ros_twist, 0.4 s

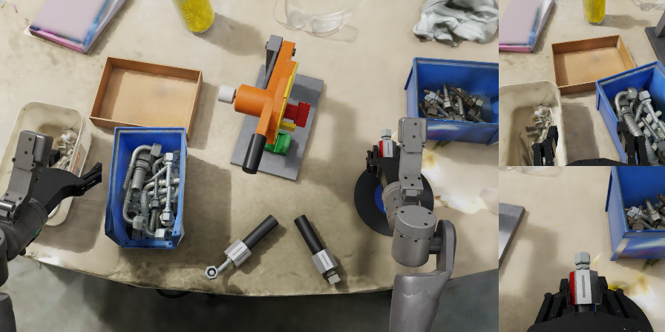R 517 -250 77, 78 -5 -62, -4 -100 3, 36. L 466 308 153, 77 -26 -58, -30 -95 3, 72. Camera 118 9 1100, 34 0 -94, 0 -100 0

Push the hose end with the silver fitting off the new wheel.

right_twist: {linear: {x: 0.104, y: 0.092, z: -0.035}, angular: {x: 0.01, y: 0.01, z: -0.97}}
right_gripper: {position: 0.000}
left_twist: {linear: {x: 0.000, y: 0.000, z: 0.000}, angular: {x: 0.00, y: 0.00, z: 0.00}}
left_gripper: {position: 0.072}
